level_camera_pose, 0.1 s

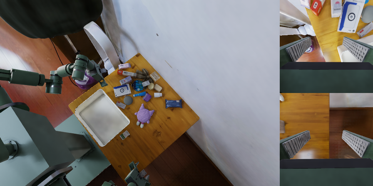R 20 1142 -146, 23 95 20, 64 1 -77, 85. L -238 1135 424, 13 99 5, 38 0 -93, 85. Camera 1239, 0 96 28, 100 0 0
R505786213523595520564501423085 L441784356513599505538500407085

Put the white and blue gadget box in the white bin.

L452784348510599503531500405085
